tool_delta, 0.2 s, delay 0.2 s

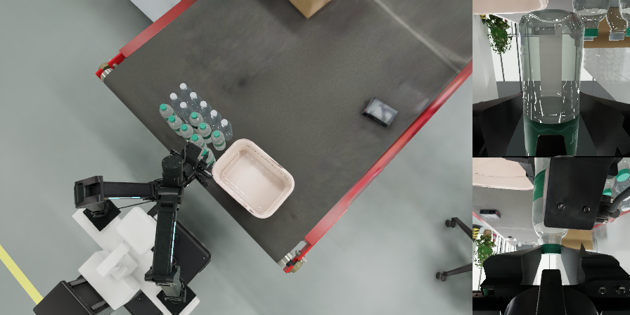R -119 1100 276, 47 53 71, -83 0 55, 27. L -117 1221 280, 71 7 70, -70 -1 71, 57. Camera 1488, 0 97 23, 100 0 0

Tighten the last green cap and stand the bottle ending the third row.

R499497500500500500473 L500499500500499499527
